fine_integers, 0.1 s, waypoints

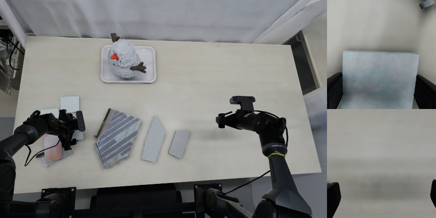R 307 -370 155, 26 1 -97, 3 -100 0, 98. L 272 275 17, 3 -11 -99, -97 -23 0, 77. Camera 154 -1 871, 25 -13 -96, -1 -99 13
30685,-37032,15542,-31080,-442,-4133,9833,27226,27500,1737,24059,-19096,1338,7743

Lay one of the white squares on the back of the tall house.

30672,-37104,15503,-31138,-314,-4123,9858,26905,25447,6104,24059,-19229,1376,3701
